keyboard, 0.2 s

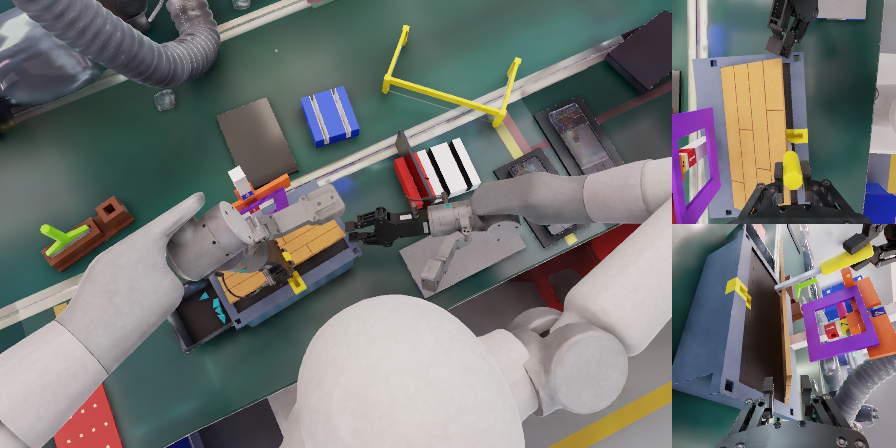R 36 912 262, -97 22 -7, -23 -90 37, 25. L -84 814 187, 25 96 15, 52 0 -86, 16. Camera 1037, 0 96 29, 100 0 0

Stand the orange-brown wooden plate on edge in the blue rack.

L> x16
